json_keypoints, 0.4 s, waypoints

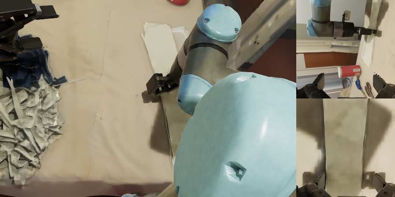R 381 -300 12, -1 0 -100, -11 99 0, 88. L 416 -3 233, 33 -90 -27, -9 25 -96, 88. Camera 3 2 858, 39 -25 -89, -10 -97 23
{"right": {"points": [381.8, -300.0, 131.7, 386.9, -353.2, 11.5, 375.1, -246.2, 11.8]}, "left": {"points": [376.2, 105.9, 265.4, 411.0, 11.0, 181.3, 420.7, -16.2, 284.9]}}

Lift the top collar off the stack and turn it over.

{"right": {"points": [381.0, -298.7, 125.2, 386.0, -351.5, 4.9, 373.9, -244.6, 5.5]}, "left": {"points": [376.3, 106.0, 265.3, 411.0, 11.0, 181.2, 420.8, -16.2, 284.9]}}
